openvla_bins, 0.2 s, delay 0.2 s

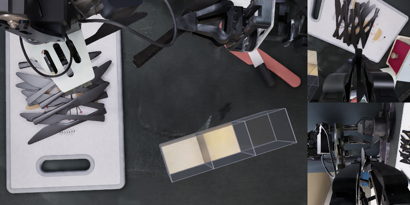R 38 -111 498, -99 -12 -1, -2 7 100, 6. L -135 -72 518, -4 7 100, -46 -88 4, 10. Camera 709, 2 -7 -100

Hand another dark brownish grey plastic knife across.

128 128 128 128 128 128 0 129 128 127 127 127 126 15
